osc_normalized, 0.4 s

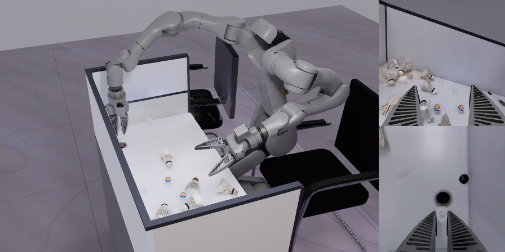R 598 -249 63, 1 -1 -100, 100 -3 1, 25. L 362 246 197, 94 -3 -33, 8 -95 31, 119. Camera 846 1424 1231, -28 -78 -56, -94 34 0

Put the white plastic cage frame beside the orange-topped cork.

[-0.004, 0.004, -0.005, 0.000, 0.000, 0.000, 0.62, 0.000, 0.000, 0.000, 0.000, 0.000, 0.000, -0.97]
